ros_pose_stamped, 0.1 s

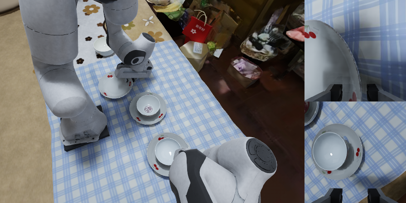R 329 25 167, -18 14 -97, 75 -63 -23, 31. L 253 581 27, -42 1 -91, 91 1 -42, 31. Camera 151 -3 774, 19 47 -86, 93 -37 0
right_pose: {position: {x: 0.3289, y: 0.0252, z: 0.1670}, orientation: {x: -0.900, y: -0.420, z: 0.052, w: 0.102}}
right_gripper: {position: 0.0307}
left_pose: {position: {x: 0.2528, y: 0.5808, z: 0.0274}, orientation: {x: -0.688, y: -0.693, z: 0.150, w: 0.155}}
left_gripper: {position: 0.0307}

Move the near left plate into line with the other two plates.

right_pose: {position: {x: 0.3287, y: 0.0253, z: 0.1671}, orientation: {x: -0.900, y: -0.420, z: 0.052, w: 0.102}}
right_gripper: {position: 0.0303}
left_pose: {position: {x: 0.2574, y: 0.5823, z: 0.0251}, orientation: {x: -0.690, y: -0.691, z: 0.152, w: 0.153}}
left_gripper: {position: 0.0299}
